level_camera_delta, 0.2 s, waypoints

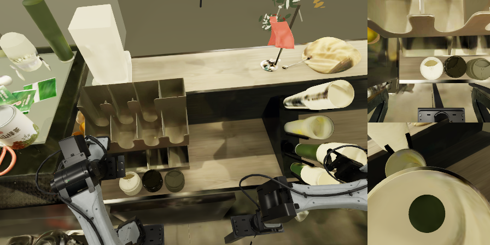R 511 617 279, 16 40 90, 92 28 -29, 92. L -275 637 266, -6 87 49, 99 2 10, 98. Camera 962, -2 82 57, 100 2 0

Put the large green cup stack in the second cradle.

R498522517500489494478 L500500500500500500500
